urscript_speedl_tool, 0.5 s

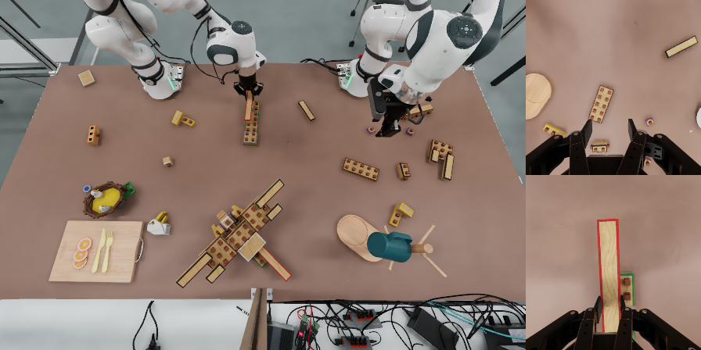R -79 858 717, 0 100 0, 100 0 -7, 32. L 394 658 415, -1 100 0, 2 0 100, 59. Camera 939, -2 94 34, 100 2 0

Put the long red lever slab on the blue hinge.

speedl(in_tool([0.000, 0.001, 0.002, 0.00, 0.00, 0.00]), a=5) # right
rq_move(254) # right
speedl(in_tool([0.000, 0.000, 0.000, 0.00, 0.00, 0.00]), a=5) # left
rq_move(86) # left
